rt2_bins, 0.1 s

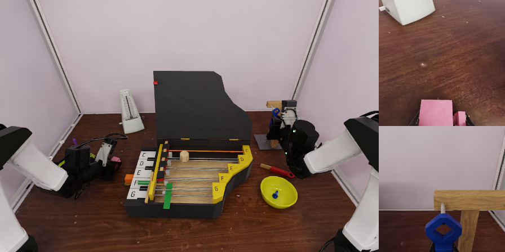R 455 -341 174, 100 1 2, 1 -100 0, 14. L 377 285 19, 78 -34 -52, -40 -92 0, 38. Camera -163 -8 630, 78 -1 -62, -2 -100 -1

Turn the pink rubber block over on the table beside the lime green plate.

0 132 128 128 128 128 128 255 128 128 134 129 129 128 255
